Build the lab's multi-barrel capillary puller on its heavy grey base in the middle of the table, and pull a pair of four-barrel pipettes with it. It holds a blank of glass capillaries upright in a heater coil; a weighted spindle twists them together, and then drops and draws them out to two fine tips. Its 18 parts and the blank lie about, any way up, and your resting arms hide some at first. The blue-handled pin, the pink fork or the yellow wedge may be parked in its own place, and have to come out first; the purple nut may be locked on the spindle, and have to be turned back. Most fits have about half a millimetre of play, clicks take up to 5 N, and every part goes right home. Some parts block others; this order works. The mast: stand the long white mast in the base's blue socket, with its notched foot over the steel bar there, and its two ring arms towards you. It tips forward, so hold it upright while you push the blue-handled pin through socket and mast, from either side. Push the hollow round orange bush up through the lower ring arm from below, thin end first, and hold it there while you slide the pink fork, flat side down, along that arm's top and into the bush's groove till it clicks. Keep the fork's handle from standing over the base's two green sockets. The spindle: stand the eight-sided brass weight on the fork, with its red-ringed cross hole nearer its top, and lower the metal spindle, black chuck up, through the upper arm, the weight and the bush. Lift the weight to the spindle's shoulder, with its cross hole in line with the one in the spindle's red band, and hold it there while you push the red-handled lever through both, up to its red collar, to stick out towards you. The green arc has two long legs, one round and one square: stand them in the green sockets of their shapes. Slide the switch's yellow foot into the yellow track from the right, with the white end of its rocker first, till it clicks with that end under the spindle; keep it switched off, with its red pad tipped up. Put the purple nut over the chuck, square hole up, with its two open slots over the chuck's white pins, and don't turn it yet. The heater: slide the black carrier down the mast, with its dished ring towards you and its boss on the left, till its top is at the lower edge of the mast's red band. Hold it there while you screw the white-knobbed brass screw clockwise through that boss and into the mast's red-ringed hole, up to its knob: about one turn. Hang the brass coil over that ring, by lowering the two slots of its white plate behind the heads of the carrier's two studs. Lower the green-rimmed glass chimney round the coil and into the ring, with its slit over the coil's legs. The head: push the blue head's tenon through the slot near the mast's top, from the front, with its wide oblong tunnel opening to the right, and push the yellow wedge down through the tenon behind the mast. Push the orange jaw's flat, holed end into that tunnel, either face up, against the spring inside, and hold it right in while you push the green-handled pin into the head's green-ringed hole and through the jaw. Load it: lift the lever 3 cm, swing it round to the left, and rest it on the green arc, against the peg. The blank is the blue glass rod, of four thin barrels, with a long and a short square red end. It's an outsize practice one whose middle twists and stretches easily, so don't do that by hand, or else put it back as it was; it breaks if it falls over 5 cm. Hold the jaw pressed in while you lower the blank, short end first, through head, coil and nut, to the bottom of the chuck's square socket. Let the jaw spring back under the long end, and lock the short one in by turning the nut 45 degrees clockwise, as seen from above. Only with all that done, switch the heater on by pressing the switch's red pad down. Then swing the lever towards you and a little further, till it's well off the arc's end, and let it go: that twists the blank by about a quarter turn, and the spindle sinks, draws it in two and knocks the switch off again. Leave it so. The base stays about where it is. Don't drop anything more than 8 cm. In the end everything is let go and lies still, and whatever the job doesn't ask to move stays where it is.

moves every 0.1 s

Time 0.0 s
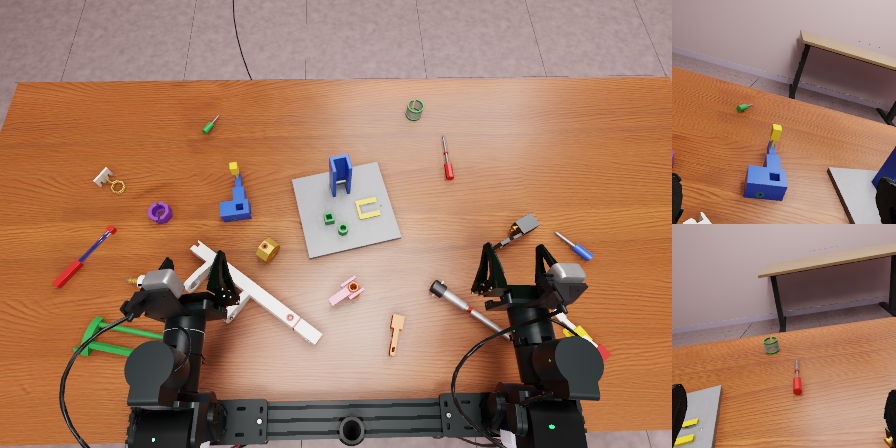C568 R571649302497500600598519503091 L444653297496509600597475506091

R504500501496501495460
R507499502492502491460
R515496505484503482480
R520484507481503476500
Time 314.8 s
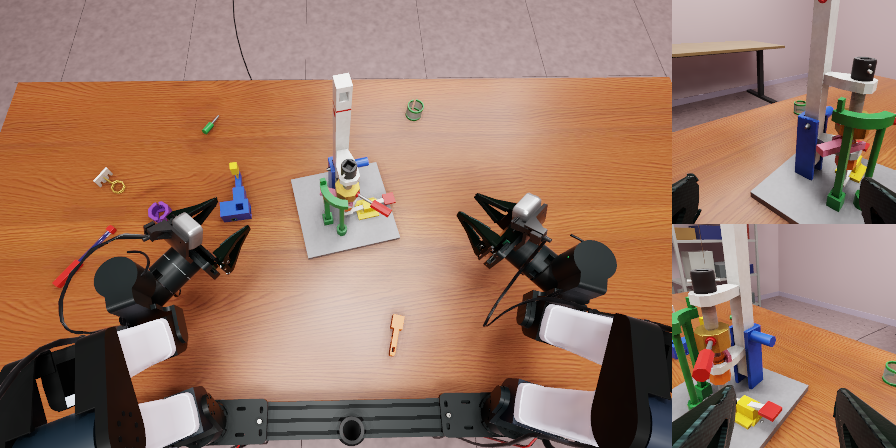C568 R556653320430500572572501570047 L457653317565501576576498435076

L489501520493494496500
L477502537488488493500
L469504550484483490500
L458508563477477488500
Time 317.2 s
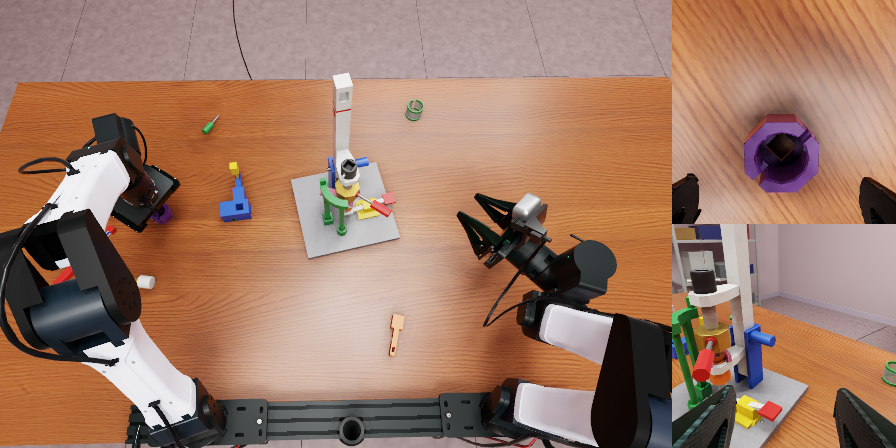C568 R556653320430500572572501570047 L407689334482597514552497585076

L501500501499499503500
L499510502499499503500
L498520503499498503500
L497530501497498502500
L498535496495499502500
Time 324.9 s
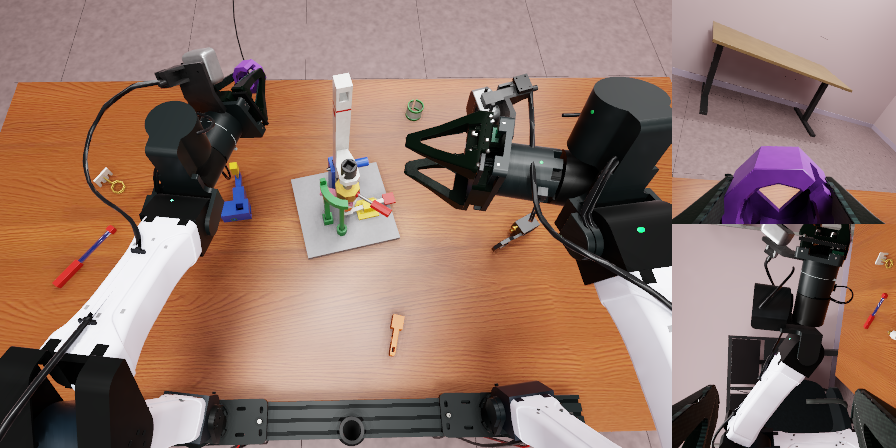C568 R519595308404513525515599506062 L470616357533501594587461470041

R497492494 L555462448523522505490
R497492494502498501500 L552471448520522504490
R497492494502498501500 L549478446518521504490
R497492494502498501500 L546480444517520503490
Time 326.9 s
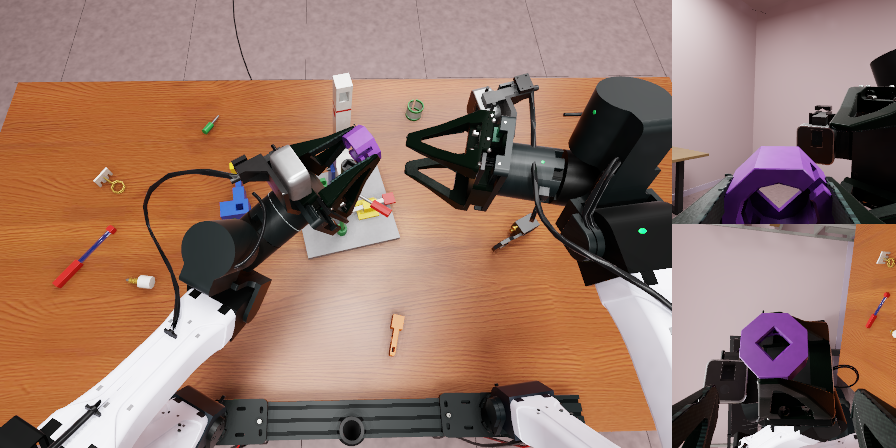C568 R519595308404513525515599505062 L509594313576459550555498416041

R497494495502498500500 L497502491
R497494495502498500500 L497502491
R497494495502498500500 L497502491
R497494495502498500500 L498502492
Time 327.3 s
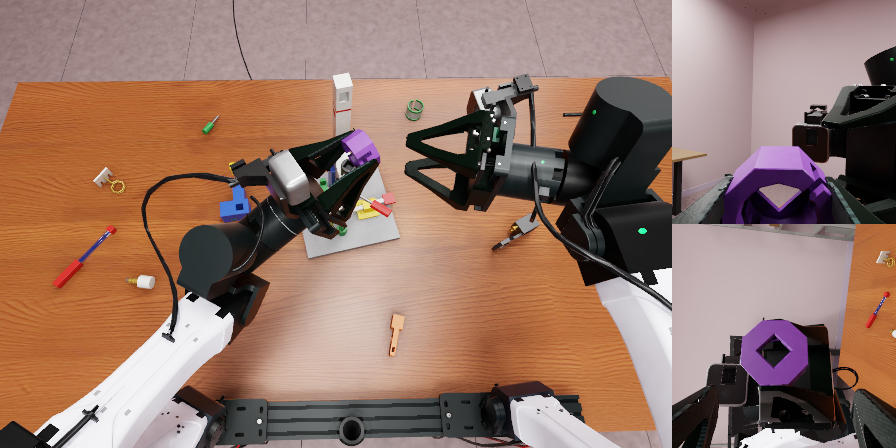C568 R519595308404513525515599505062 L508594311577459549554499416041

R497494495503498500500 L498501496
R497493495503498500500 L499501498
R497493495503498500500
R497493495503498500500
R497493495503498500500
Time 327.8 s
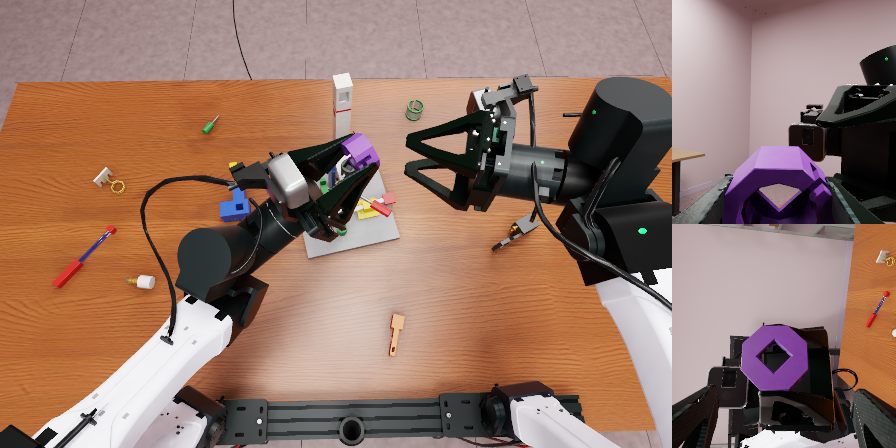C568 R519595308404513525515599505062 L508595311577459549553499415041

R497493495503498500500
R498493496503498500500
R499495497
R499497498
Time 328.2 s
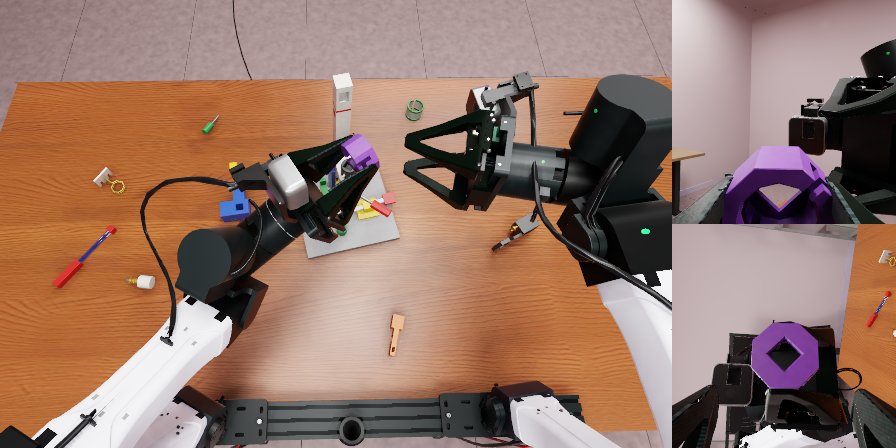C568 R519594307404513524515599507062 L508595311577459549553499415041

R499498498
R499498498
R492499500
R484501501500498501500
R478502505
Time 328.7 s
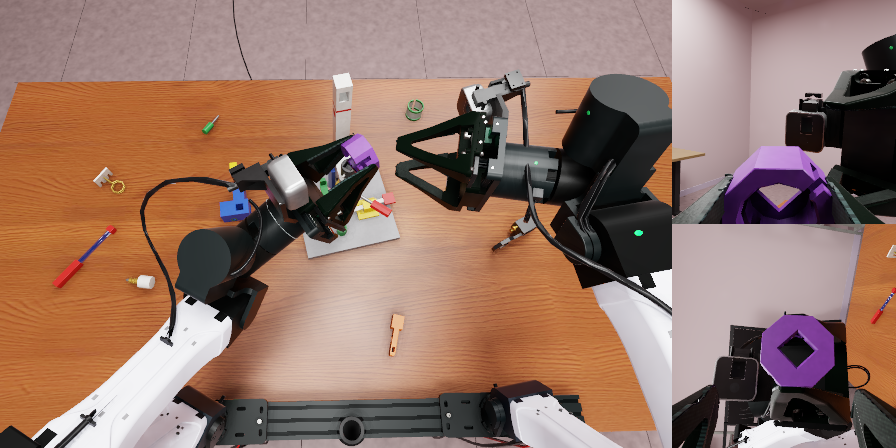C568 R515592305403511520514598511062 L508595311577459549553499415041

R476507510496501501500
R476512515494503500500
R477514516493504499500
R485513514494504499500
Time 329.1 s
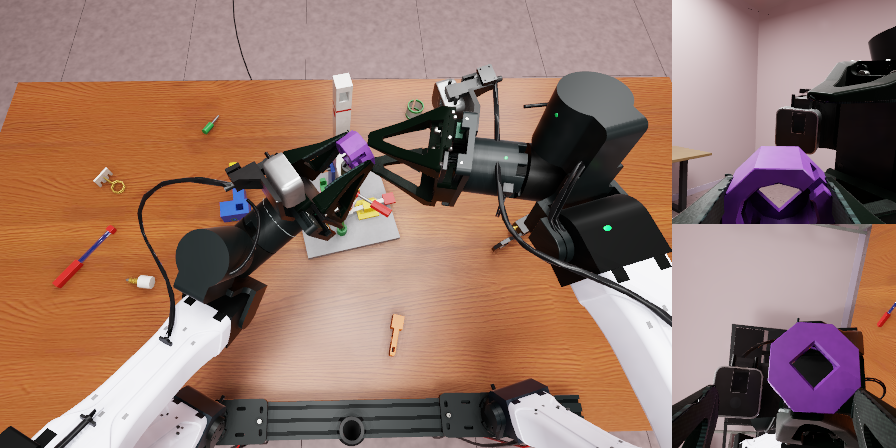C568 R508592307403511521513598511062 L507595312575459552556499417041

R490512510495503499500 L504499496
R493509507496501500500 L506499494501504501490
R498507507497502500500 L504498496
R499507508497502500500 L502498498
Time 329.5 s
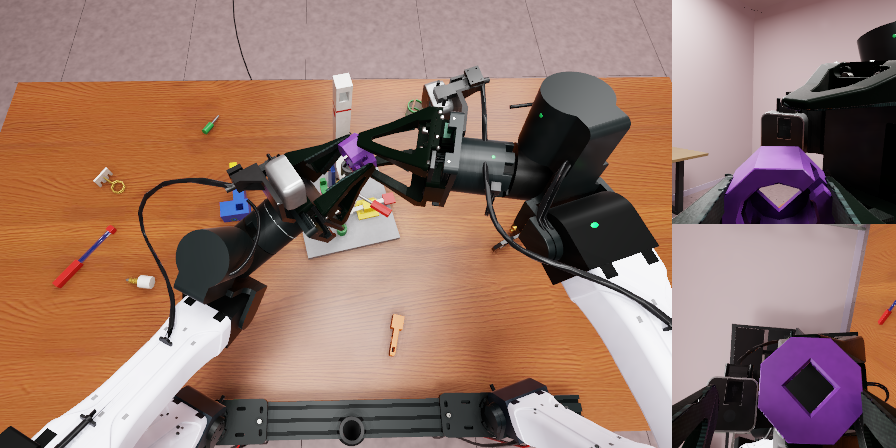C568 R506593307403511520513599510062 L508595311577459550554500416041

R499508508497502500500 L502498499
R499508507497502500500 L502498499
R499508507497502499500 L501498500
R499508507497502499500 L501498500
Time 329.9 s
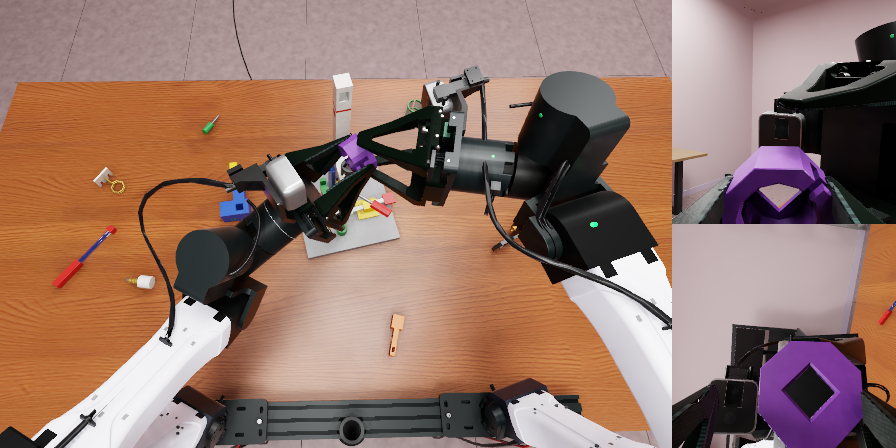C568 R506593307403511520513599509062 L508595311577459549554500416041

R499508507497502499500 L502498500
R499507507498502499500 L501498500
R500507507498502499500
R500507506498502499500 L501498501
R500507506498502499500 L501498501
R499507506498502499500 L501498501
R500507506498502499500 L501498501
R500507507498502499500 L500498501
R500507506498502499500 L500498501
R500507506498502499500 L500498501
R500507506498502499500
R500507506498502499500
R500507507498502499500
R499507506498502500500
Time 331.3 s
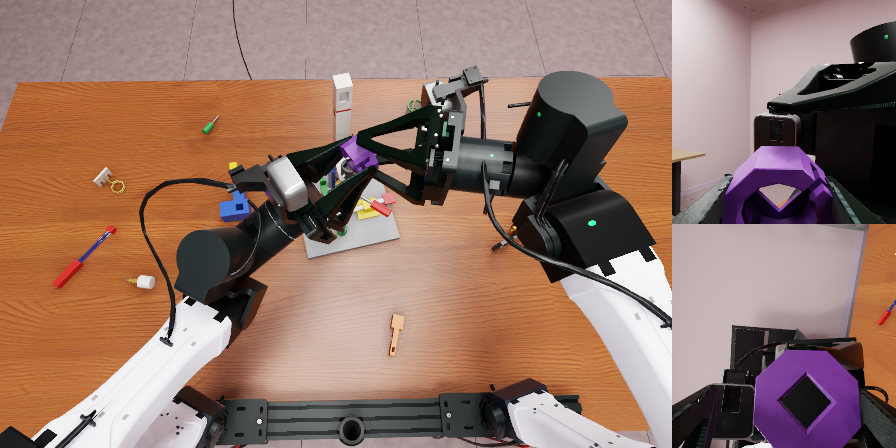C568 R506593308403511520513599509062 L508595310577459549553500415041

R500506505
R500505503
R500506503
R500506503
R500506503
R500506503
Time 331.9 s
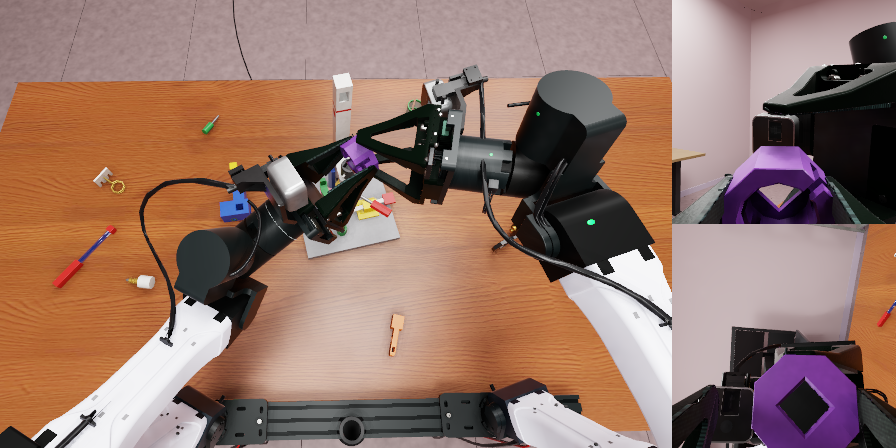C568 R506593308403511521513599509062 L508595310577459549553500415041

R500506503
R500507502
R500506502
R500504501
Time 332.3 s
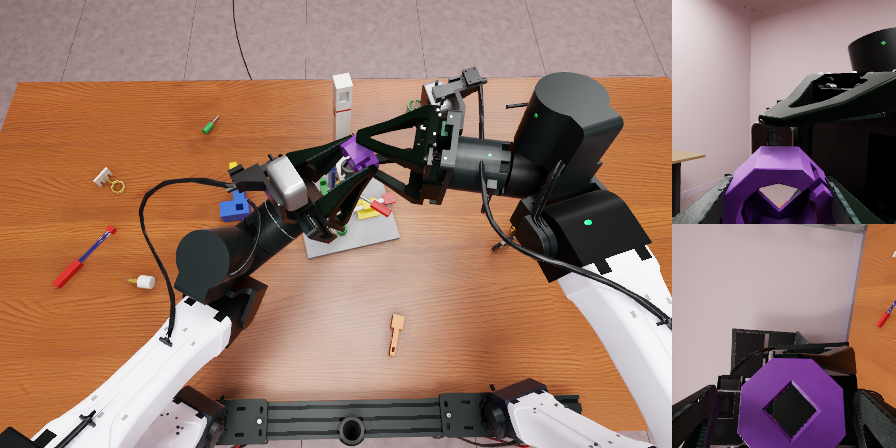C568 R506594309403511521513599508062 L508595310577459548553500415041

R500503501
R500503501
R500503501
R500503501
R500503501
R500502501
hold
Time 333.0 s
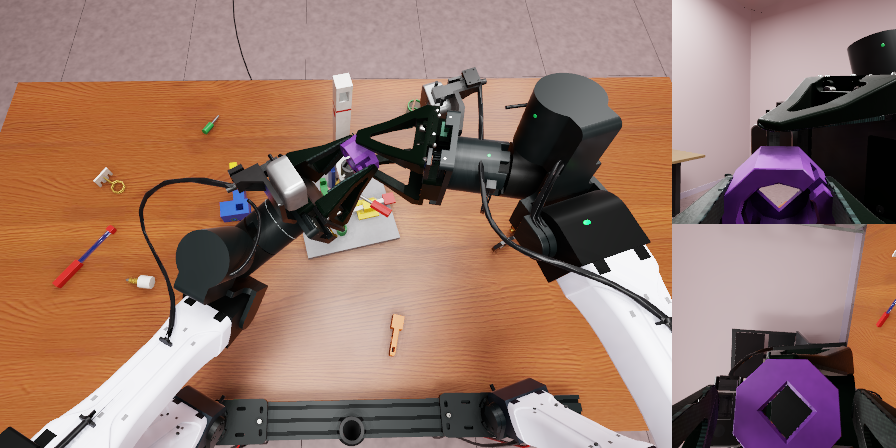C568 R506595309403511521513599507062 L508594310577459548553500415041

hold
hold
R500501500499500499460
R500501500499500499460
R500500500500500500460
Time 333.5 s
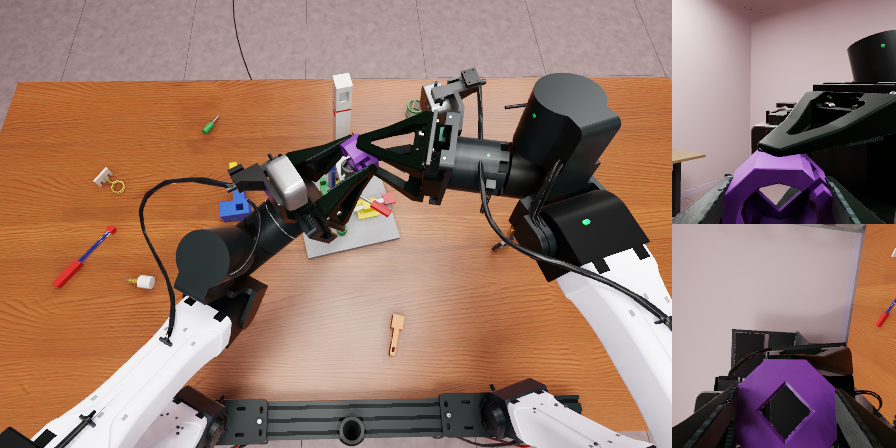C568 R506595309403512521513599507042 L508595310577459549553500415041

R500500500500500500460
R500500500500500500460
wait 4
L499498500501500499490
L497495500501499498490
L497495500501499498532
L497495500501499498532
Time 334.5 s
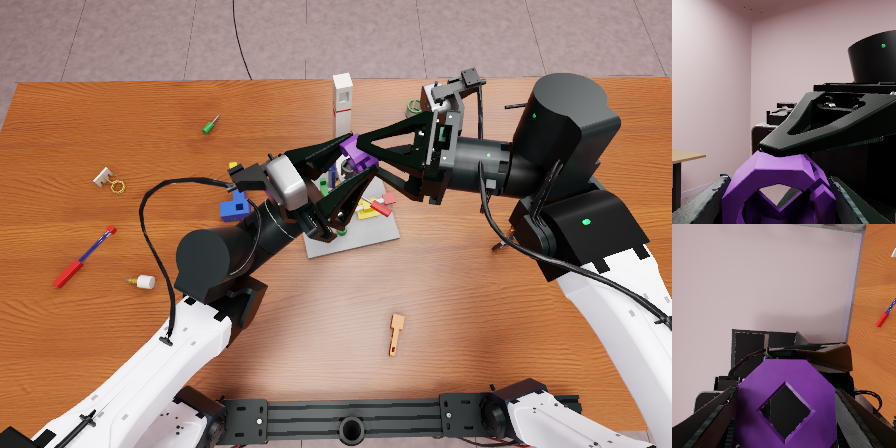C568 R506595309403512521513599507042 L508594311577459549554500416059

L497496500501499499527
L498497499
L498497499
L498498499
L498498499
L489505493
L480512487
L471522485499500502500
